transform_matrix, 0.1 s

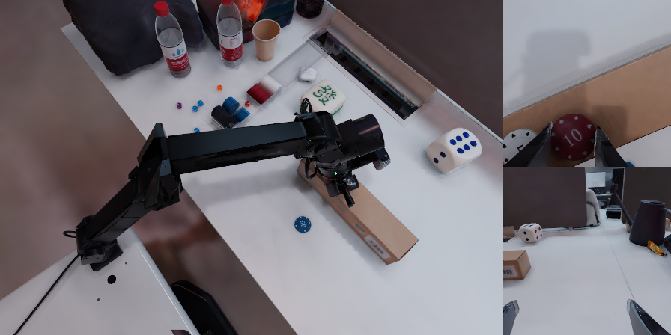R 247 -299 152, 100 3 -5, 3 -100 -3, 88. L 505 96 86, 34 -14 -93, -38 -93 0, 37. Camera 198 6 747, 24 31 -92, 79 -61 0
right matrix: 0.053 0.026 0.998 0.247 -0.032 -0.999 0.028 -0.299 0.998 -0.033 -0.052 0.152; gripper: 0.088
left matrix: 0.860 -0.378 0.341 0.505 -0.352 -0.926 -0.140 0.096 0.369 0.000 -0.929 0.086; gripper: 0.037

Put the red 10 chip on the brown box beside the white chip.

left matrix: 0.859 -0.372 0.351 0.507 -0.346 -0.928 -0.137 0.095 0.376 -0.004 -0.926 0.086; gripper: 0.000
